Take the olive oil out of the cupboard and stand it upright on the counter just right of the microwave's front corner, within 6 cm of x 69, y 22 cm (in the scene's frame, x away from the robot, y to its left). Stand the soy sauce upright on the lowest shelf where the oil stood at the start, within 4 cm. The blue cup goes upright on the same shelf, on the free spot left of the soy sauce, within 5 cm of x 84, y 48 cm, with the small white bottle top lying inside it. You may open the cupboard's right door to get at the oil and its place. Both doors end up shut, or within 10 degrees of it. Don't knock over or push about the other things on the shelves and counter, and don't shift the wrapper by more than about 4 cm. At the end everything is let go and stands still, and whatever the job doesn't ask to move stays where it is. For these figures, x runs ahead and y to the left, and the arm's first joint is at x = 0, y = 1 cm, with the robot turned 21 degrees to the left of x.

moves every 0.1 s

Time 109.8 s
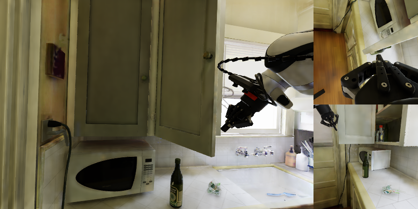C500 R564522390449579534494457590001e624493254

R488525449510507469500
R481526460511508468500
R475527475514508467500
R473526488516508467500
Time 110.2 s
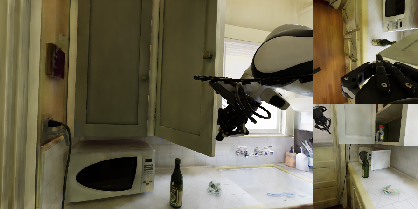C500 R554528377475585546481449584001e618503242

R475522508517507471500
R477518523517506474500
R483512536515505479500
R487508543514504483500
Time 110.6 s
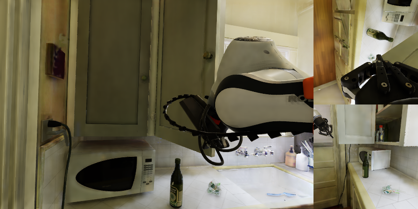C500 R544535381498578562468441574001e607508240

R494504542509504488500
R499501538506504492500
R507498535503503496500
R512497533
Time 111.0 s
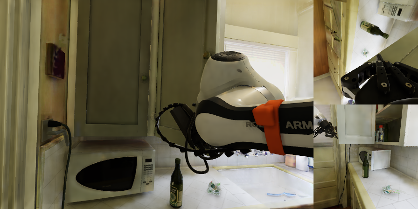C500 R543537391505573568464438570001e598506244

R514497529
R515497525500500500500
R516497522
R518496520
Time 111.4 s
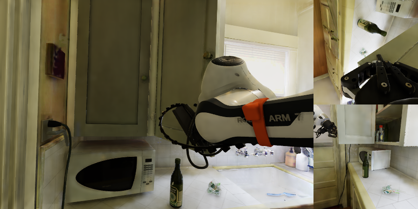C500 R546537398504573568465437570001e596503248

R524497523499499499500
R528498526499498499500
R535500532500497500500
R542501538500497500500
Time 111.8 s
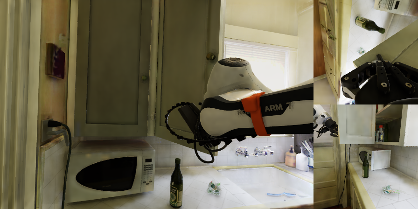C500 R551536404501573568463437568001e597499252

R548503548499496501500
R551504555499495501500
R551504567499493502500
R550506575498492502500
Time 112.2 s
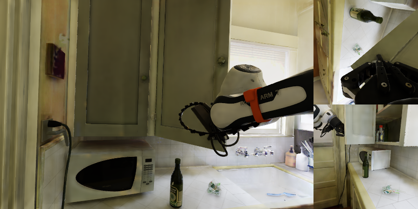C500 R564536420496572569461435566001e599490263

R545507583498491503500
R538506589498491503500
R529505594498490504500
R522505598498490504500
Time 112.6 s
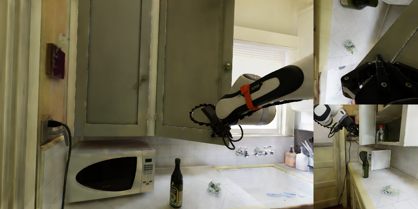C500 R574537442488572568458434563000e605480286

R513504597498490504500
R507504597498490503500
R501503589498491503500
R498502583499491503500
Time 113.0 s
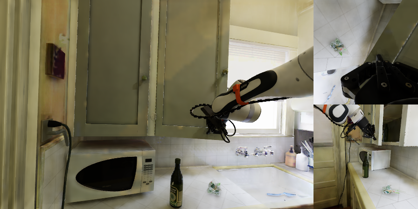C500 R575538467479573565455433560000e612478312

R496502571499492503500
R496502562499493502500
R497502547499495501500
R497502535498496500500
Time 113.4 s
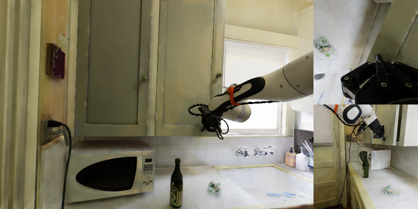C500 R574538484472571565455431556001e617481329

R498502521498497499500
R499502511497498498500
R502502504497498497500
R503502500497499497500
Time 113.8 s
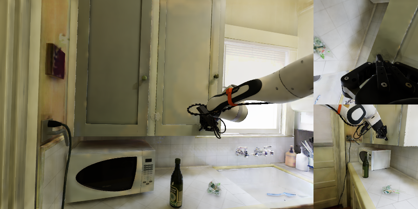C500 R572538488471570565455430555000e618483334

R505503499497499497500
R505504499497499497500
R505503499497500498500
R504502500
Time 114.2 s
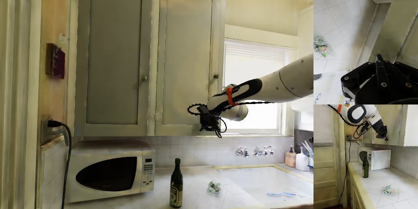C500 R573538487472572563453432556001e618483334

R502501500
hold
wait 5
R502496493
R504493485
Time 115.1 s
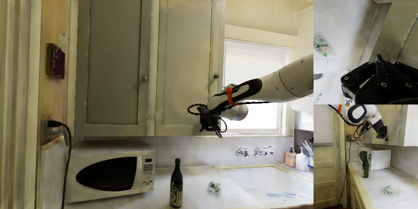C500 R573538487472573563453433557001e618483333

R508487471500500500540
R512482458500500500540
R515482450500500499540
R518483447500500498540
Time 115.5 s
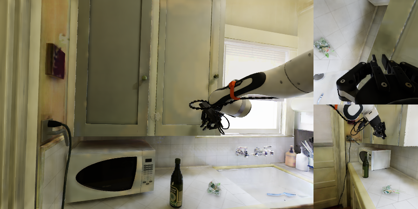C500 R574533481470572563455432557026e617480327

R517489452500500497540
R516494459500499497540
R513500470500499497540
R510504479500499498540
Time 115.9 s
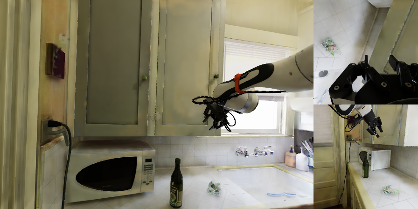C500 R577529473472573563454432557061e615478317

R508506486500499498532
R506507489500499499523
R506506491501499499514
R506505491501499499506
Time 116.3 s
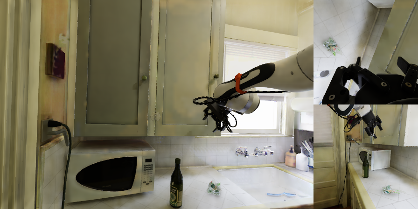C500 R577530471472573562454433558088e614478315

R505503492
R504500495
R501499497
hold
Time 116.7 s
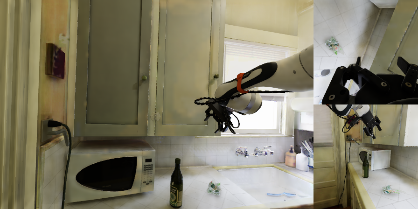C500 R579530469472573562453433557088e614477313

R499500502
R498500503
R499500504
R499500504
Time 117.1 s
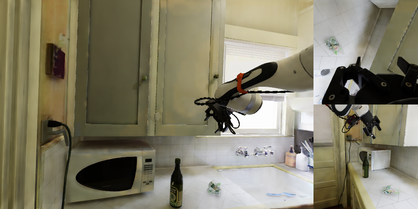C500 R579530469472573563452433557088e614477313

R499500503
R499500503
R499501503
R499501503
R499500502
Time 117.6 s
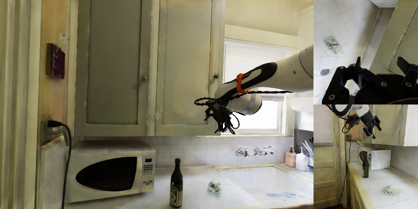C500 R579531469472573563453433557088e614477313

R499499502
R499498502
R499498501
R499498501
R499498501
R499499501
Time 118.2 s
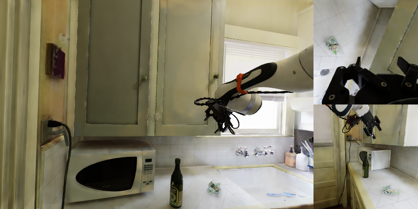C500 R579530469472572563453432557088e614477313

hold
hold
hold
hold
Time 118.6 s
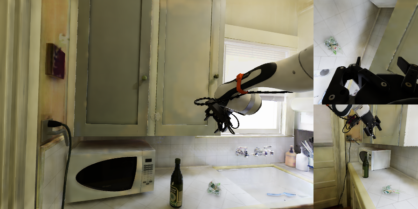C500 R579530470472572563453432557088e614478313

hold
hold
hold
hold
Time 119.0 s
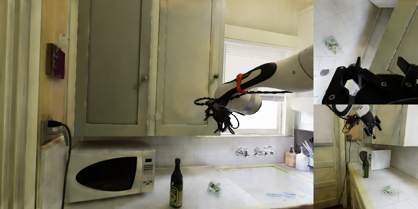C500 R579530470472572563453432557088e614478313

done
